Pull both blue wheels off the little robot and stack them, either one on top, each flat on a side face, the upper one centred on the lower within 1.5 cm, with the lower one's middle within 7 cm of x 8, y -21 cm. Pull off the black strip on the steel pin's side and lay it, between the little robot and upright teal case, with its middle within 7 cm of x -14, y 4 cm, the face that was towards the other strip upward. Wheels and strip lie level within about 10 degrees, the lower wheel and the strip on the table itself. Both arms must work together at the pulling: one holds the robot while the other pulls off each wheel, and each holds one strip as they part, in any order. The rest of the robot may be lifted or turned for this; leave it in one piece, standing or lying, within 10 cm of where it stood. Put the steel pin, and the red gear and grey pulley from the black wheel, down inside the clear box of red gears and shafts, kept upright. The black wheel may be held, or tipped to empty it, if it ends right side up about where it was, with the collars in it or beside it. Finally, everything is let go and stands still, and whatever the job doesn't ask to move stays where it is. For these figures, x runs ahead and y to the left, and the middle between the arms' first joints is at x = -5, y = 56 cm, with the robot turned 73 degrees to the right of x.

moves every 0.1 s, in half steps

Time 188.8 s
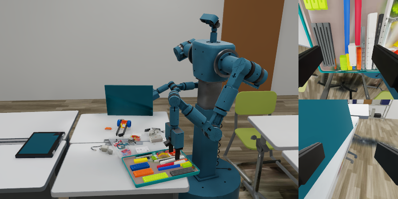C520 R476695785413538470468501595072e612675836 L531695580503600501467500594072e584668592

R499498504e499500504
R497500508504498501500e496498511
R491494518507498505500e493496525
R487486529508498507500e488492538
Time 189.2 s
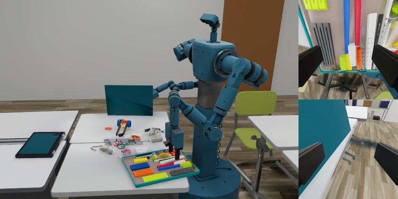C520 R474693788412536470467497594072e611675840 L531695580502600501467500594072e584668592

R484478539511498510500e486488550
R479472546514496514500e482482562
R476464549516492514500e476478572
R473454552519490518500e471470581
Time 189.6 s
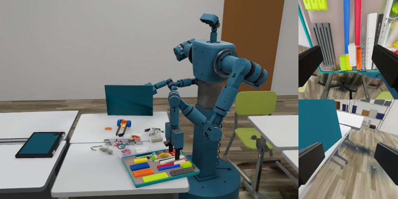C520 R469684798409529470465483592072e606670853 L531695580502600501467500594072e584668592

R471444551520490520500e466462588
R470436547522486521500e460452594
R474428537526482522500e455444596
R474422531528480523500e449432599
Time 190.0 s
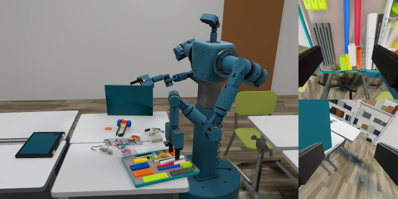C520 R463667807409518464459462583072e598660873 L531695580502600501467500594072e584668592

R477420517529476521500e444422597
R483418507531472520500e437408597
R489422494532468518500e434398589
R493426483534466517500e428386582
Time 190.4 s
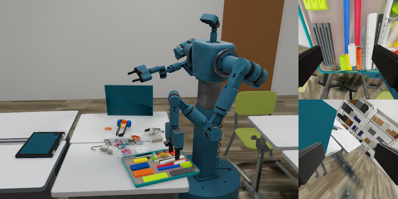C520 R460649807416514447451438561072e584639893 L531695580502600501467500594072e584668592

R501434473537464515500e422374574
R508444465542462513500e418364562
R511458464545462510500e417356547
R517468459547460506500e414350531
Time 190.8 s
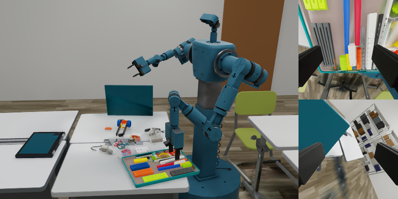C520 R463637799433527431444420523072e567611904 L531695580502600501467500594072e584668592

R522480461548462502500e414346516
R525492466552464502500e416344497
R520498473554466503500e416342480
R519504482557468501500e418342462
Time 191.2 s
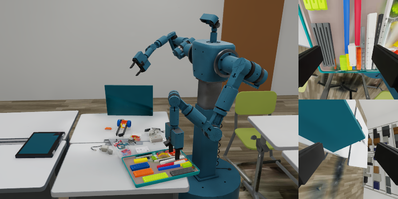C520 R469635791452554431445420476072e549578903 L531695580502600501467500594072e584668592

R517508489558472504500e422344444
R510510495560474505500e426350429
R501504504561478507500e433358414
R494500506559480508500e440370402
